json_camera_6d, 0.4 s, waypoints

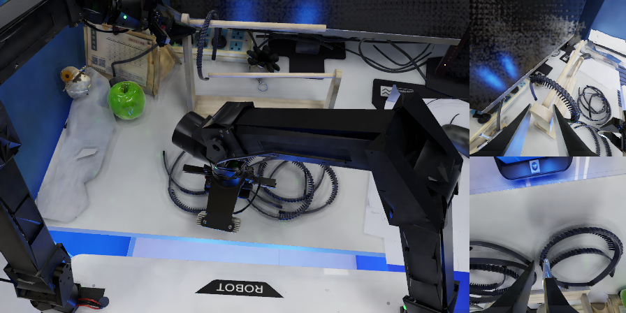R -9 63 754, 2 39 92, -98 -18 9, 13. L -92 -246 713, 80 -2 59, 44 69 -57, 33. Camera 704, -1 -52 -85
{"right": {"position": [-0.009, 0.063, 0.754], "rotation": [-0.201, 0.905, -0.375, -0.979, -0.179, 0.093], "gripper": 0.013}, "left": {"position": [-0.092, -0.246, 0.713], "rotation": [0.397, -0.725, -0.563, 0.444, 0.689, -0.574], "gripper": 0.033}}

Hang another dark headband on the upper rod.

{"right": {"position": [-0.012, 0.065, 0.770], "rotation": [-0.221, 0.912, -0.346, -0.975, -0.201, 0.091], "gripper": 0.014}, "left": {"position": [-0.092, -0.246, 0.713], "rotation": [0.397, -0.725, -0.563, 0.444, 0.689, -0.574], "gripper": 0.024}}
